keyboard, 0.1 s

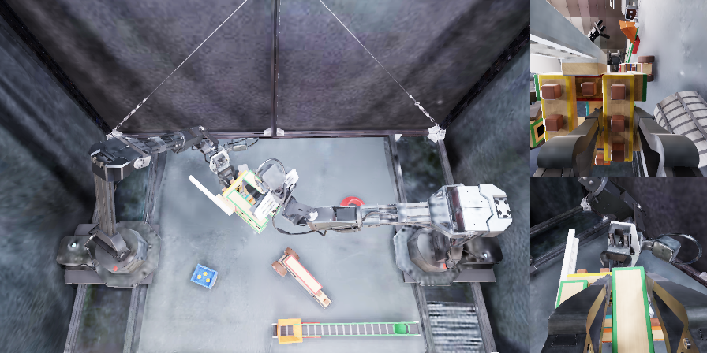R -54 797 343, -70 35 62, 66 -3 75, 31. L -103 914 350, 58 13 -80, -6 99 11, 31. Camera 1056, -2 92 40, 100 2 0

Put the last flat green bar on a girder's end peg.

R> f1 x31 L> x31
